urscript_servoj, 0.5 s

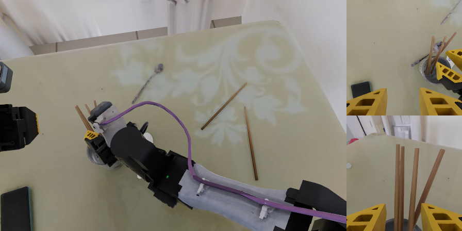R joints 54 101 56 26 6 12, 311 176 170, 64 70 -32, 69 -70 -16, 30. L joints 13 78 98 -84 6 10, 277 274 303, 45 -1 -89, 1 -100 2, 28. Camera 97 19 698, 40 -4 -92, -9 -100 0
servoj([0.9426, 1.7636, 0.9768, 0.4569, 0.1074, 0.2117]) # right
rq_move(173) # right
servoj([0.2186, 1.3588, 1.7078, -1.4588, 0.1111, 0.1790]) # left
rq_move(179) # left

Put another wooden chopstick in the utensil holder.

servoj([0.8702, 1.5296, 0.8534, 0.2302, 0.1232, 0.3451]) # right
rq_move(171) # right
